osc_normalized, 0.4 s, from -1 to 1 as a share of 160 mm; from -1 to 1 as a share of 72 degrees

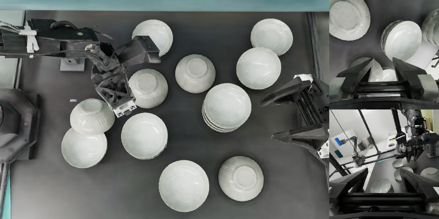R -39 -186 294, -14 99 -2, 92 12 -36, 65. L 33 103 118, -30 -21 -93, -81 -45 37, 38. Camera -162 -4 799, 26 1 -96, 1 -100 -1

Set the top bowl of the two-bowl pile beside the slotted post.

[0.000, 0.000, 0.000, 0.000, 0.000, 0.000, -1.00, 0.004, -0.011, -0.017, 0.013, 0.013, 0.004, -0.18]
